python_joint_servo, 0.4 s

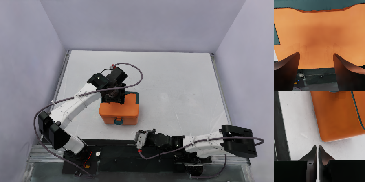R joints 84 65 13 30 21 -26, 110 -12 81, 46 82 -35, 82 -23 53, 0. L joints -40 87 86 -71 -11 -35, 238 119 196, 37 -5 -93, -7 -100 3, 60. Camera -165 0 978, 51 1 -86, 2 -100 0
right.servo_j([1.463, 1.136, 0.223, 0.528, 0.363, -0.447])
right.gripper.move(0.000)
left.servo_j([-0.700, 1.514, 1.507, -1.234, -0.190, -0.609])
left.gripper.move(0.060)

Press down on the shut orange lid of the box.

right.servo_j([1.564, 1.551, 0.459, 0.748, 0.670, -0.001])
left.servo_j([-0.699, 1.533, 1.382, -1.166, -0.208, -0.656])
